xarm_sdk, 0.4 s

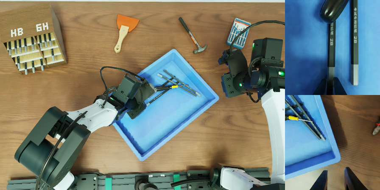R 294 -268 199, 32 11 -94, 28 -96 -1, 17. L 292 1 17, 31 -41 -86, -82 -58 -1, 7. Camera 30 30 885, 32 -4 -95, -3 -100 3
right.set_servo_cartesian([294.3, -268.2, 199.0, -179.2, -19.5, 16.0])
right.set_gripper_position(149)
left.set_servo_cartesian([292.3, 0.6, 17.2, -179.1, -31.1, -55.1])
left.set_gripper_position(60)

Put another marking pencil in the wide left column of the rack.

right.set_servo_cartesian([294.4, -268.2, 199.2, -179.2, -19.6, 16.0])
left.set_servo_cartesian([302.5, -7.6, 33.4, -178.9, -31.8, -55.7])
left.set_gripper_position(0)
